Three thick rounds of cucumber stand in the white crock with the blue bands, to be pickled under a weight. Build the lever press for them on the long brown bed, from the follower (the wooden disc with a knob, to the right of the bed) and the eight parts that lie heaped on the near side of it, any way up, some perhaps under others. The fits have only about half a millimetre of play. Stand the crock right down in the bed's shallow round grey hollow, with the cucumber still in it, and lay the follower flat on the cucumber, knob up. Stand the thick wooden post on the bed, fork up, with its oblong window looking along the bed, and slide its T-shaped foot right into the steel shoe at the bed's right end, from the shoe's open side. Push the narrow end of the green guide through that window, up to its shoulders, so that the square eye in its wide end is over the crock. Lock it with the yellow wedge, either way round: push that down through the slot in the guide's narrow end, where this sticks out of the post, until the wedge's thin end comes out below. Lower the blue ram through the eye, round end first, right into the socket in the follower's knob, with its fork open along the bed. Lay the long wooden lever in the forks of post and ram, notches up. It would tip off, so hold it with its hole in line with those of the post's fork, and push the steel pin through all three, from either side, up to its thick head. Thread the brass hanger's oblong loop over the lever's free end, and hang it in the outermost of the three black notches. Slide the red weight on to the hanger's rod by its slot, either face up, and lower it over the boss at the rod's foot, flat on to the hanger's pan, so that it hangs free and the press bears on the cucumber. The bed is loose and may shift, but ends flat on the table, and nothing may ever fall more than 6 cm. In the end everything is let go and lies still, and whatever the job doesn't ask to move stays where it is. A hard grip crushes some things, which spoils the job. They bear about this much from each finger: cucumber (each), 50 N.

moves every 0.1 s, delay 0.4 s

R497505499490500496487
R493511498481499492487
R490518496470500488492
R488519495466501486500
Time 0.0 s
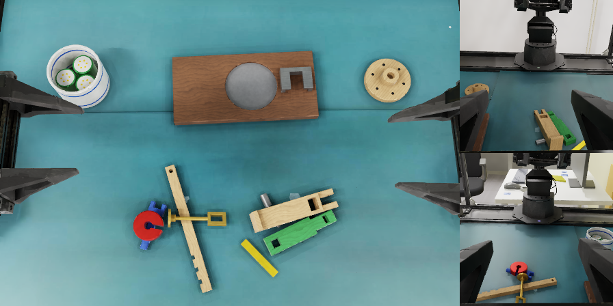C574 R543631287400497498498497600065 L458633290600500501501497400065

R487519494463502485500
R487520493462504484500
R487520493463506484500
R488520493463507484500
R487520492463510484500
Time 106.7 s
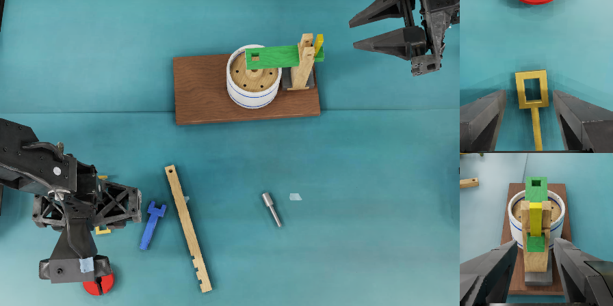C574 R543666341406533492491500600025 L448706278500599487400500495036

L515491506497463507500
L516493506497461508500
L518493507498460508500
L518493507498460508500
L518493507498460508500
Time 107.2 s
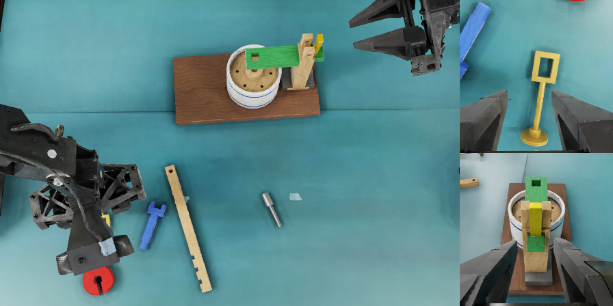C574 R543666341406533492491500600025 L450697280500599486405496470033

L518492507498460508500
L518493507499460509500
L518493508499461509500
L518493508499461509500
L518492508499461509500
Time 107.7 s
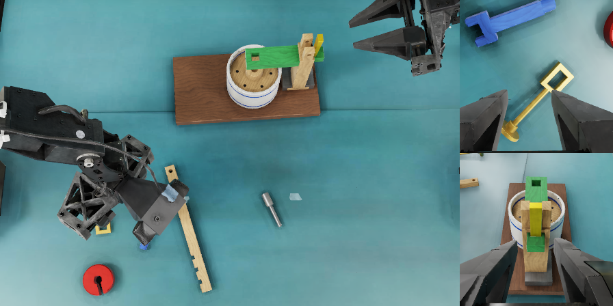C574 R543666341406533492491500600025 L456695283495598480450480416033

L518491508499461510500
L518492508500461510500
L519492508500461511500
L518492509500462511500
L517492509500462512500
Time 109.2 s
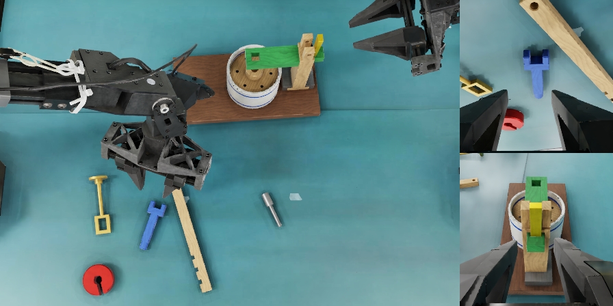C574 R543666341406533492491500600025 L470694289487592464595501468033

hold
hold
L501498499
hold
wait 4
L499508496
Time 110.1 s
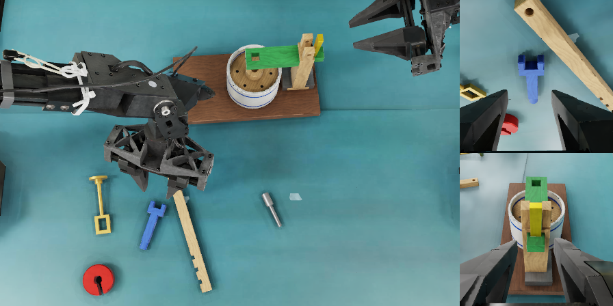C574 R543666341406533492491500600025 L470695288488593464595500470033

L498519492
L497525490
L496528489
L496524491
L496520493
L497515495
L497512497
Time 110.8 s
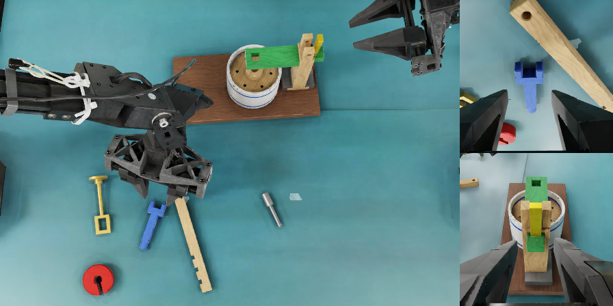C574 R543666341406533492491500600025 L470701286490593465595499470033

L498508498
L498505499
L498505500
L498505500
L498503500
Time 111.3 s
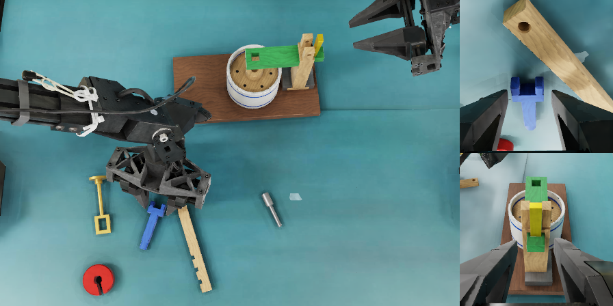C574 R543666341406533492491500600025 L469706284490593465595499470033

L499502500
hold
hold
hold
hold
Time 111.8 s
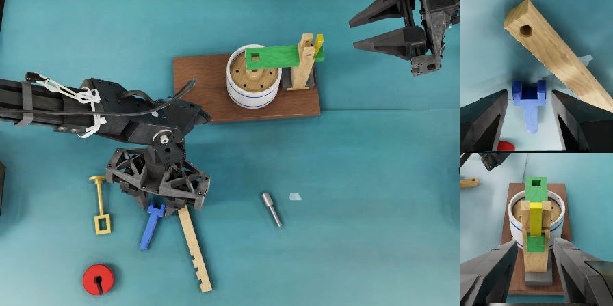C574 R543666341406533492491500600025 L469707283489593464595500470033

L500500500500500500466
L500500500500500501466
L500500500500500500475
L501500500500500500475
L501500501500500500475
L501490501
L501479500
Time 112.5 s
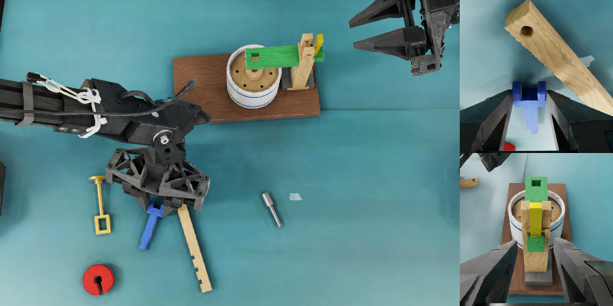C574 R543666341406533492491500600025 L469708283488593464595500469025

L502468500
L504460500
L505471501
L504483501
L504491501
L504493500
L504493500
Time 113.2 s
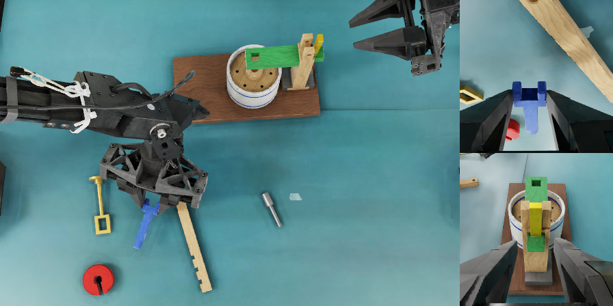C574 R543666341406533492491500600025 L468700283486592464595502469025

L504493501
L503495500
L502497500
hold
hold
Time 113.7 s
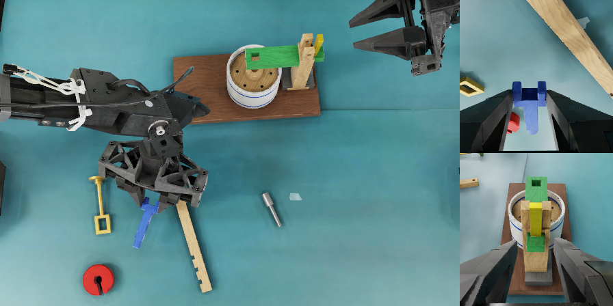C574 R543666341406533492491500600025 L468698283487592464595501469025

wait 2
R494496494509501495500 L501498506508503495490
R489492488519502491500 L502497513515507491490
R483488477530502488500 L508491520523512484490
R481488473536503487500 L513487525528515480490
R480490471538504487500 L519482530531516476490
R481492472537505487500 L521480533531516474490
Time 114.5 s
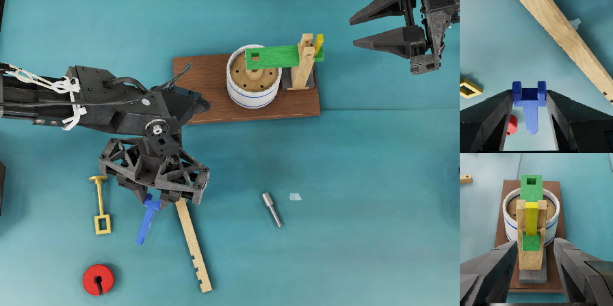C574 R542665341407537496493494600025 L470696285491595469595498468025

R481498472534505487500 L524477539530516473490
R480501472533505487500 L526475543530517472490
R482507473531505486500 L530471545527519472490
R482509474533504486500 L533468545525521472490
R486507482525504490500 L536467549521524474490
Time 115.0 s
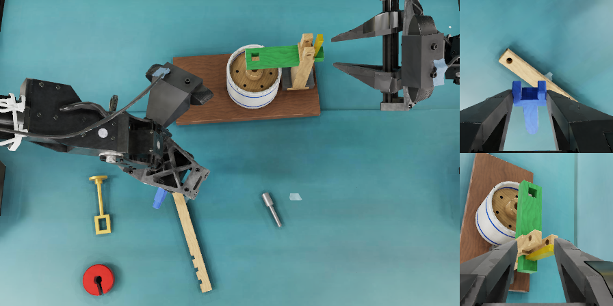C574 R535660331416549522491448585025 L476689296519598506585487449025

R489502489518503494500 L539468549519527477490
R493498497509502498500 L538466551520528480490
R494496500505501499500 L539464553520528481490
R494495499 L534469545519528486490
R495496499 L527475539517526490490
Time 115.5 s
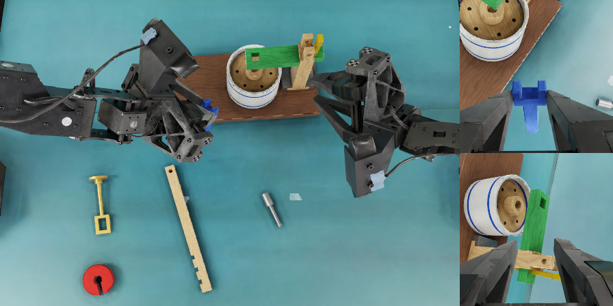C574 R528664319428549549480418553025 L492674314565571528558478421025

R495496498 L518489523512518495490
R495496498 L510500511507511498490
R496496498 L505510503503506499490
R498498499 L503515501
L501514503
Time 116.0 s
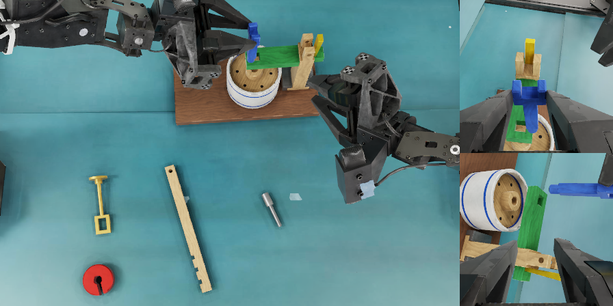C574 R527664319431548554479415547025 L507656335590541512516494402025

L499514504
L499512504
L498511503
L498510503
L498510503
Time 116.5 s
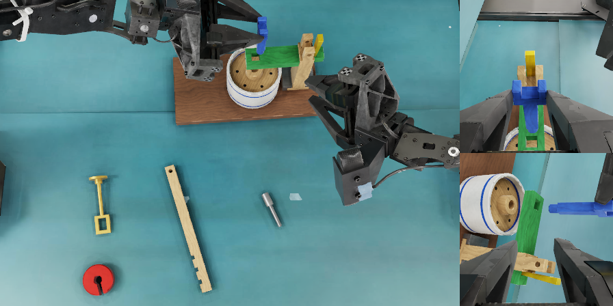C574 R526664319430547554479414546025 L510656337593537506506501400025

L498510503
L498508502
L499505500
L499503500
hold
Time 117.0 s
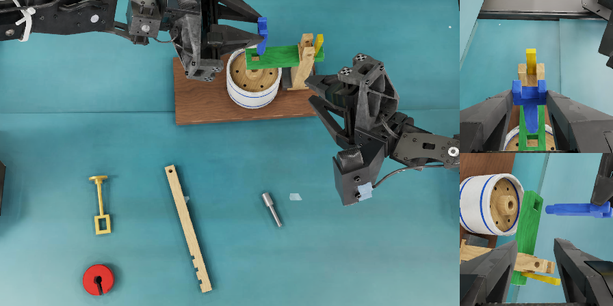C574 R526663319430546554479414546025 L510657338593537506506500400025

hold
hold
hold
hold
hold
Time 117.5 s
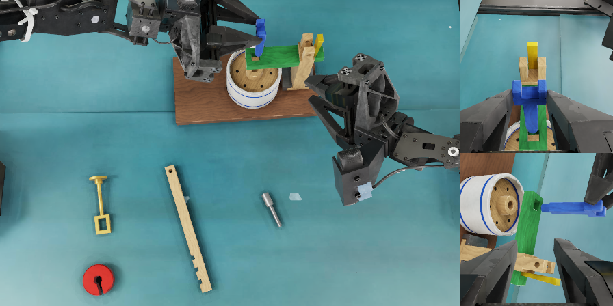C574 R526663319430546554479414546025 L510659338592538506506500400025

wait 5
L499501499
L497504499501500501490
L497505499
L499505499
L500503499
L500503499
L500503499
L500503499
L500502499
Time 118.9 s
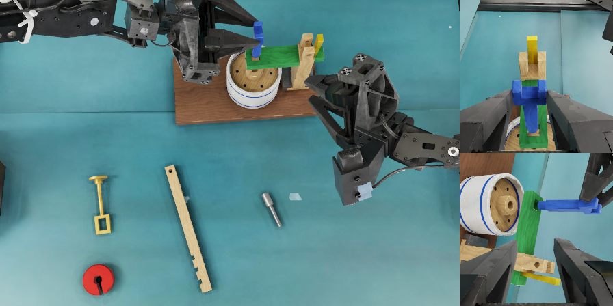C574 R526663319430546554479414546025 L509660338592539506506501400025

L500502498
L500502499
L500502499
L500502499
L500502499
L500502499
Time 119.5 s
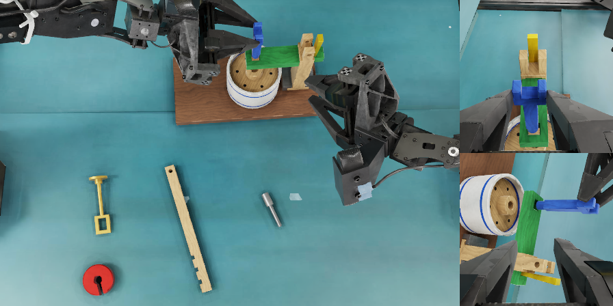C574 R526663319430546554479414546025 L509661338592539506507501400025

L500504499
L500504499
L500505499
L500503499
hold
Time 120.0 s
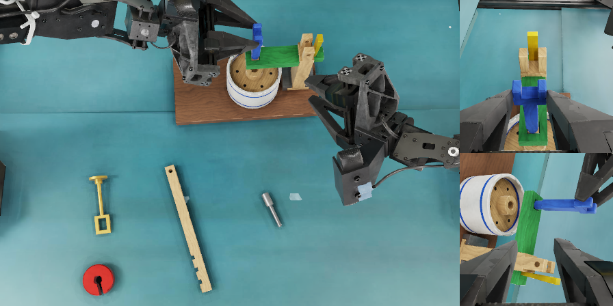C574 R526663319430546554479414546025 L509662338592539506507501400025

hold
hold
L501503499500501500490
L501507500500502499490
L501510500
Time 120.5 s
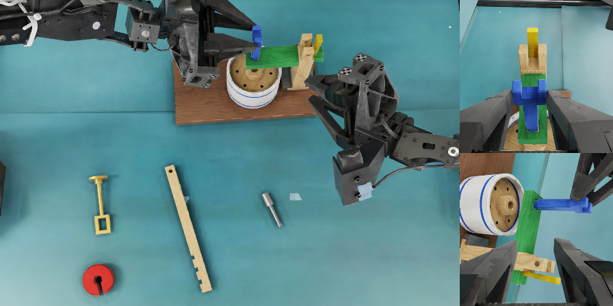C574 R526663319430546554479414546025 L509663338592539506507501400025

L500509502
L499512501
L499516500
L498518500
L497521500499499503490
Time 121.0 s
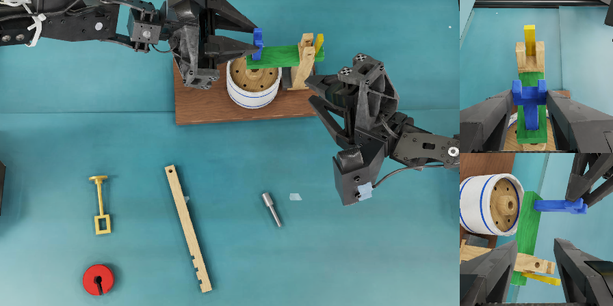C574 R526663319430546554479414546025 L509665338593537505505501400025

L497523500499499504490
L497525499499500504490
L496528500499500505490
L496531500498500506490
L495533500498500506490
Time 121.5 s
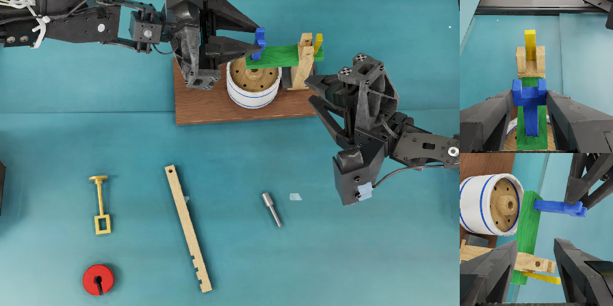C574 R526663319430546554479414546025 L510665338594534505505501400025

L495535499498500507490
L494538499498499507490
L494538499499499508490
L493538499498500509490
L493538498498500509490
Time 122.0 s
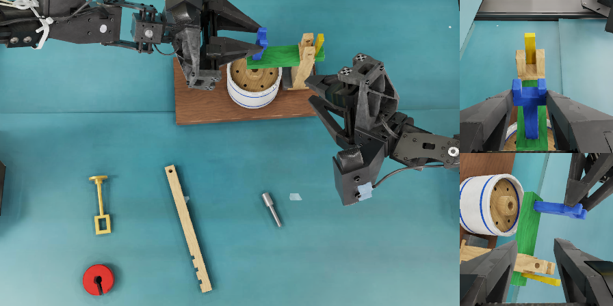C574 R526663319430546554479414546025 L511665338595531505505501400025

L493538499498500509490
L493538499498499510490
L493538499498499510490
L492538499498499510490
L492538499498499510490
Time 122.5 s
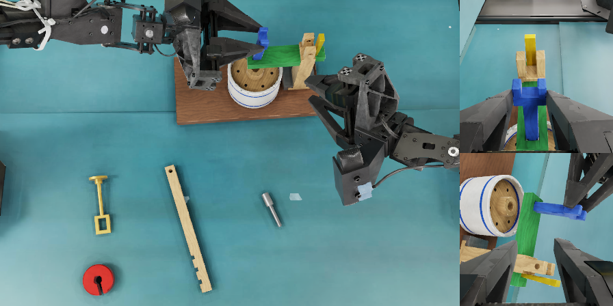C574 R526663319430546554479414546025 L511665338595529505505502400025

L492538499498499510490
L493538499498500510490
L493538499498500510490
L493538498498500510490
L493538499498499509490
L493538499498499509490
L493538498498500510490
L492538498498500510490
L493538498498500510490
L493538498498500510490
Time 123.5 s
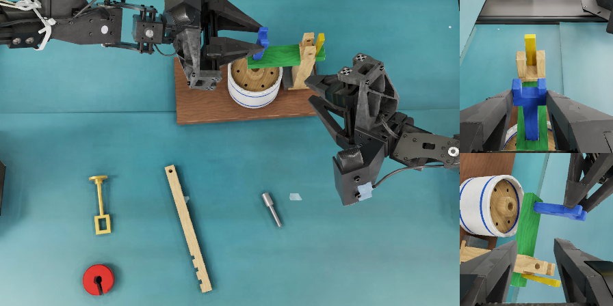C574 R526663319430546554479414546025 L511665338595529505505501400025

L493538498498499510490
L491540498498499505490
L488541498498498501490
L487542498498498500490
L488544499497498503490
L489547499496498507490
